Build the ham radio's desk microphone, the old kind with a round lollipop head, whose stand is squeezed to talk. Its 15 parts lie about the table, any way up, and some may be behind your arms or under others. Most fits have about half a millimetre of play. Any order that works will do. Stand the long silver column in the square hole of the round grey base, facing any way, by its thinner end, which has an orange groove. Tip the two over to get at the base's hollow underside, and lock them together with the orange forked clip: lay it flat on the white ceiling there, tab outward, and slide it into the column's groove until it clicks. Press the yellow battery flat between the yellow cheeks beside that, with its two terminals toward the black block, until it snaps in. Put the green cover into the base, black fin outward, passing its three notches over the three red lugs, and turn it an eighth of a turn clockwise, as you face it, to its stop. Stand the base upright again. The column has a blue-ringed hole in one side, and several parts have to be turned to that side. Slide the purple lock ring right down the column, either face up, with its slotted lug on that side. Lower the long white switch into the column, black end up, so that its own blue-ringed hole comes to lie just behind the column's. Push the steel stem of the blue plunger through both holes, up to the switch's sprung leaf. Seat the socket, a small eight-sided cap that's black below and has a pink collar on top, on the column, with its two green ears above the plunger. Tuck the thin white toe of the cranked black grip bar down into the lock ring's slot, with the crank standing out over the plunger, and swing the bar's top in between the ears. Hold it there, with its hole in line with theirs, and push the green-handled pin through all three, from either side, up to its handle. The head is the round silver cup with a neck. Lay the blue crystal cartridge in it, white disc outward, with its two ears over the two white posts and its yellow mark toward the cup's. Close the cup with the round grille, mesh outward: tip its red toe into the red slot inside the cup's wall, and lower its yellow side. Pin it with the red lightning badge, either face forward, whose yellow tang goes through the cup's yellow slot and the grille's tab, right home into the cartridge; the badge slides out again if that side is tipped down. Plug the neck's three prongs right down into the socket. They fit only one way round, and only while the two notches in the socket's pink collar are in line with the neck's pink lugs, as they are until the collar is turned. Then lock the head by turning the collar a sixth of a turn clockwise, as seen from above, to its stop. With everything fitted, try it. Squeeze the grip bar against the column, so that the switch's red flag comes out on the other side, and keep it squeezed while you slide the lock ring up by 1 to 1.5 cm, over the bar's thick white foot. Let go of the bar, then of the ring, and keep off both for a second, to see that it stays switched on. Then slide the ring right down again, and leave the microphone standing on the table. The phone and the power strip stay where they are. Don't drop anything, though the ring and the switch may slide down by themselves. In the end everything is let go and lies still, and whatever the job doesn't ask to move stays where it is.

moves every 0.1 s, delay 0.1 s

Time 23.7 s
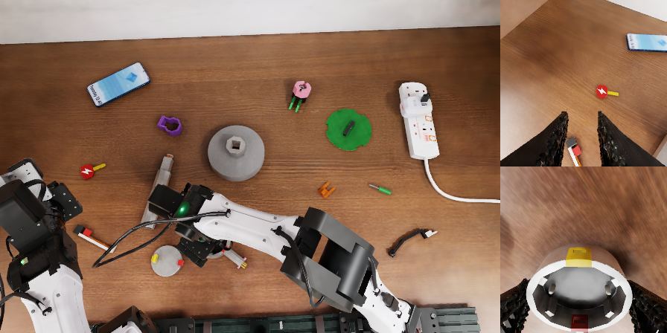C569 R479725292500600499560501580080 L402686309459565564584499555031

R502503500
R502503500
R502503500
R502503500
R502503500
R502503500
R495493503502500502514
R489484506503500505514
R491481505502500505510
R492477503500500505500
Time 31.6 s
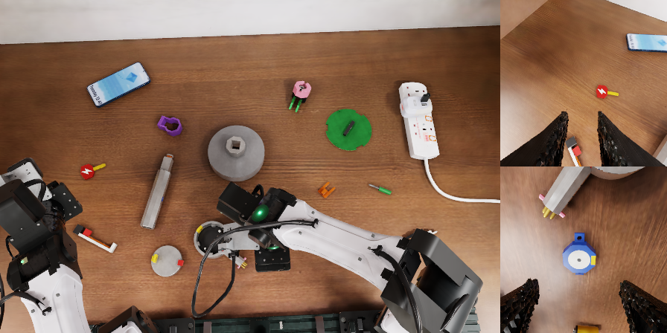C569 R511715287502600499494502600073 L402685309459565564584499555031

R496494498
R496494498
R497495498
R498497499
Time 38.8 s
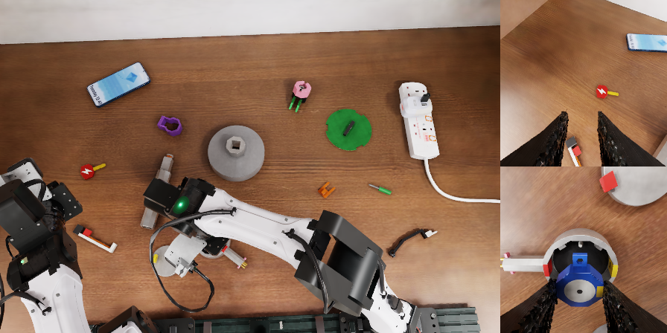C569 R479716292500600500420500560039 L402685309459565564584499555031

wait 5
R500501499
R499503499501500500490
R499505499
R500507499
R501508500
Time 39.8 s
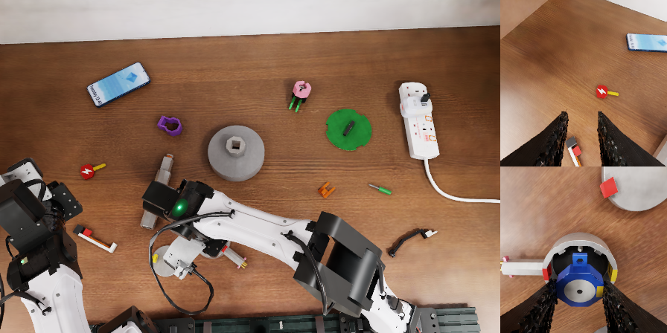C569 R478717292500600500420500560039 L402685309459565564584499555031

R502509501
R501509501
R501509501
R501506501
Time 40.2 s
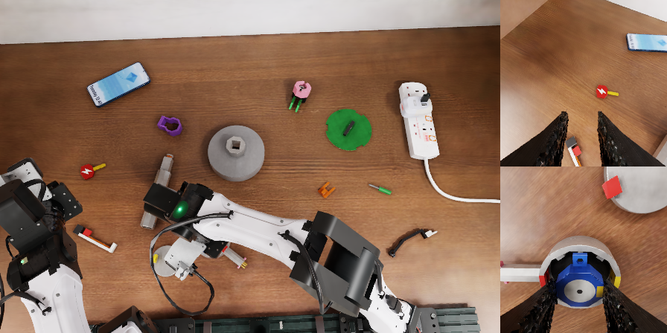C569 R478720292500600500420500560039 L402685309459565564584499555031

R502503501
R501501501
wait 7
R501500502
R502500502
R502500502
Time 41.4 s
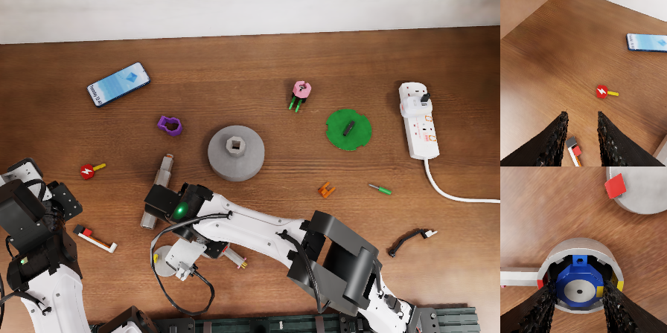C569 R478721291500600500420500560039 L402685309459565564584499555031

R501499502
R500499502
R500499502
R500498502
R500498502
R500499502
R500498502
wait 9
R498499501501500500490
R498499502
R498500502
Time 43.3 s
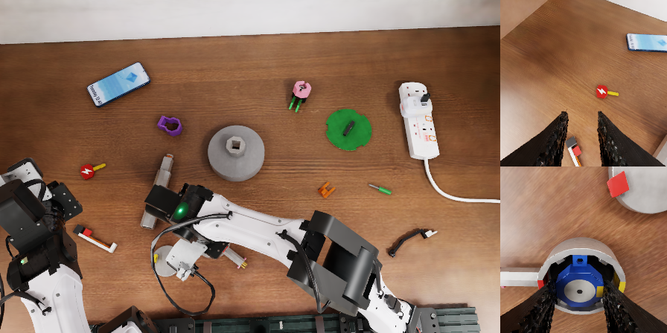C569 R479721292500600500420500560039 L402685309459565564584499555031

R498501502
R499503501500500499490
R499504500
R499505500
R499506500
R501508500499500498490
R501509500
R501510500
R501509499499500498490
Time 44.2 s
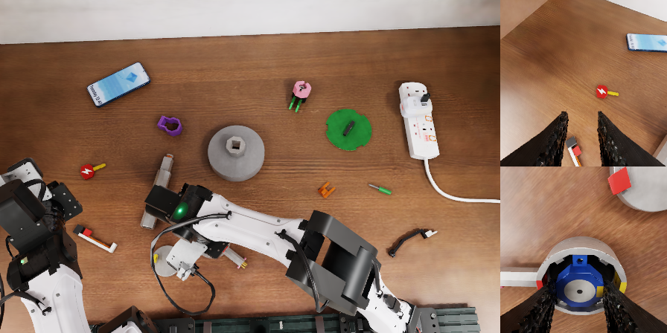C569 R479722292501600501420501560039 L402685309459565564584499555031

R501508499
R500508499
R501508499
R501508500
R501508500
R500506499
R499502500
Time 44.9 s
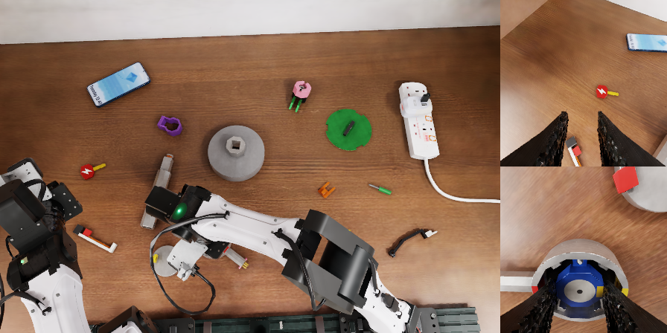C569 R479724292503600500420502560039 L402685309459565564584499555031

hold
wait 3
R500500500500500501490
R500501499500500503490
hold
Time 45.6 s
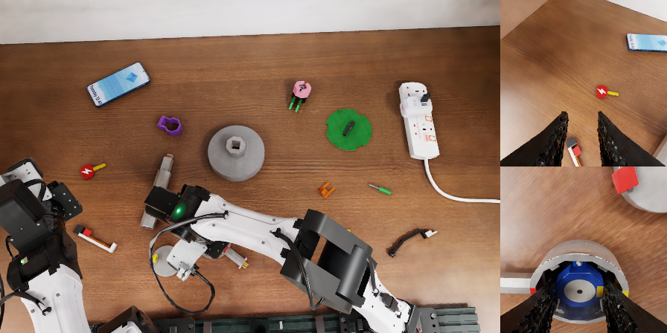C569 R479724292502600500420502560039 L402685309459565564584499555031

R503501498
R505500497
R505501496
R504500497
